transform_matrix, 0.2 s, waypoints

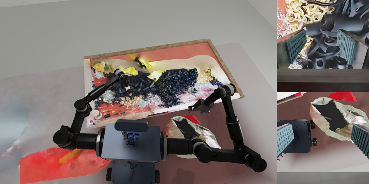R 279 -464 367, 3 2 -100, -4 -100 -2, 84. L 546 78 123, 15 -7 -99, 85 52 9, 51. Camera -129 -31 1429, 47 1 -88, 5 -100 1
right matrix: 0.998 -0.044 0.035 0.279 -0.044 -0.999 0.022 -0.464 0.034 -0.023 -0.999 0.367; gripper: 0.084
left matrix: -0.506 0.849 0.149 0.546 0.852 0.520 -0.068 0.078 -0.135 0.093 -0.986 0.123; gripper: 0.051

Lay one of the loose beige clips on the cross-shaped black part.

right matrix: 0.998 -0.045 0.035 0.280 -0.046 -0.999 0.023 -0.464 0.034 -0.025 -0.999 0.367
left matrix: -0.651 0.751 0.114 0.522 0.751 0.659 -0.048 0.081 -0.111 0.054 -0.992 0.111; gripper: 0.052
